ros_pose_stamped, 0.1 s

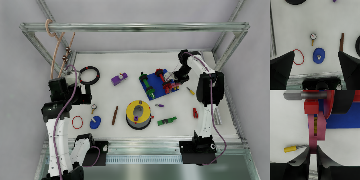R 404 -261 76, -8 21 -97, 94 34 0, 13. L 218 312 270, 74 -6 -67, -8 -100 0, 89. Camera -167 16 969, 51 3 -86, -1 -100 -4
right_pose: {position: {x: 0.4038, y: -0.2614, z: 0.0756}, orientation: {x: -0.569, y: -0.814, z: -0.064, w: 0.094}}
right_gripper: {position: 0.0133}
left_pose: {position: {x: 0.2177, y: 0.3119, z: 0.2702}, orientation: {x: 0.912, y: -0.037, z: 0.408, w: 0.018}}
left_gripper: {position: 0.0889}

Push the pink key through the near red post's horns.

right_pose: {position: {x: 0.4023, y: -0.2548, z: 0.0789}, orientation: {x: -0.565, y: -0.816, z: -0.070, w: 0.098}}
right_gripper: {position: 0.0000}
left_pose: {position: {x: 0.2179, y: 0.3119, z: 0.2702}, orientation: {x: 0.912, y: -0.038, z: 0.408, w: 0.018}}
left_gripper: {position: 0.0896}
